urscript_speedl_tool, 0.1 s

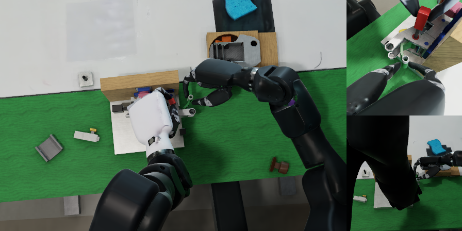R 41 1128 185, -52 72 -46, -72 -6 70, 14, tips 6 100 170, 8 134 185, -6 94 121, -25 98 124, -43 98 120. L -3 1059 167, 41 85 31, -45 -11 88, 12, tips 5 121 161, 5 158 167, 14 113 108, 34 116 106, 51 119 104. Camera 1218, 0 99 13, 100 0 0

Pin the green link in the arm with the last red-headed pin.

speedl(in_tool([-0.011, 0.007, -0.016, 0.00, 0.00, 0.00]), a=5) # right
rq_move(197) # right
set_thumb([0.000, 0.000, 0.000]) # right
set_index([0.000, 0.000, 0.000]) # right
set_middle([0.000, 0.000, 0.000]) # right
set_ring([0.000, 0.000, 0.000]) # right
set_little([0.000, 0.000, 0.000]) # right
speedl(in_tool([0.002, -0.002, -0.003, 0.00, 0.00, 0.00]), a=5) # left
rq_move(255) # left
set_thumb([0.000, 0.000, 0.000]) # left
set_index([0.000, 0.000, 0.000]) # left
set_middle([0.000, 0.000, 0.000]) # left
set_ring([0.000, 0.000, 0.000]) # left
set_little([0.000, 0.000, 0.000]) # left
